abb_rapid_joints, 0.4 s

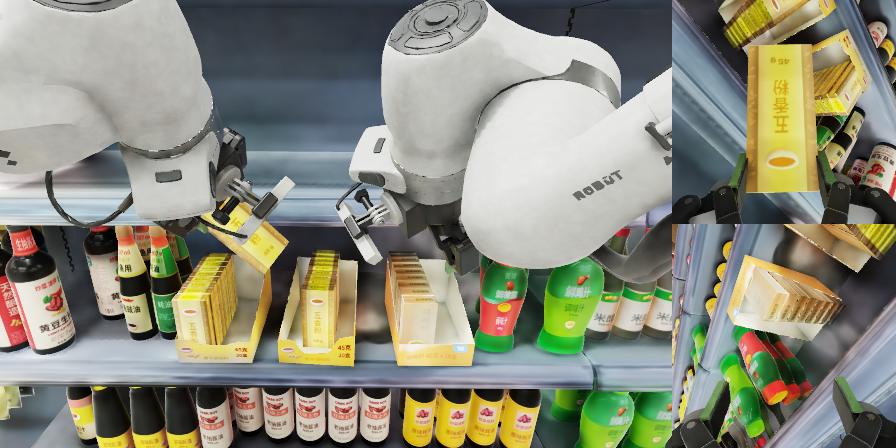R joints 5 -21 32 -147 -38 146 -46, 448 -108 280, 59 -20 -78, 76 46 46, 86. L joints -25 -39 2 -161 58 154 53, 436 194 339, 74 6 -67, -59 54 -60, 56. Camera -74 27 520, 93 1 -37, 1 -100 0
T_ROB_R: MoveAbsJ [4.9,-21.1,32.2,-146.7,-37.8,145.9,-46.3], vmax, fine, tool0;
T_ROB_R: g_MoveTo 85.6;
T_ROB_L: MoveAbsJ [-25.1,-39.2,1.7,-160.5,57.9,154.2,53.4], vmax, fine, tool0;
T_ROB_L: g_MoveTo 56.2;

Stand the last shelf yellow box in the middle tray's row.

T_ROB_R: MoveAbsJ [9.5,-29.1,23.9,-151.9,-29.6,147.2,-52.3], vmax, fine, tool0;
T_ROB_L: MoveAbsJ [-19.4,-25.8,-6.9,-155.1,77.9,159.4,44.7], vmax, fine, tool0;
T_ROB_L: g_MoveTo 43.0;
